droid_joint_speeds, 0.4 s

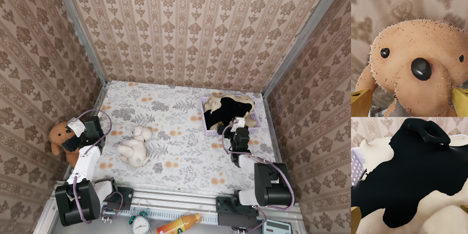R joints 5 84 25 40 3 4, 396 -280 125, 94 3 -35, 2 -100 -4, 97. L joints 18 61 34 -13 -56 -19, 215 517 189, 15 92 -36, 92 -27 -28, 79. Camera -115 -4 962, 54 3 -84, 9 -100 1

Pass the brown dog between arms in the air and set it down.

[0.00, 0.00, 0.00, 0.00, 0.00, 0.00, 0.00, 0.05, 0.02, -0.02, 0.09, 0.05, 0.06, 0.19]
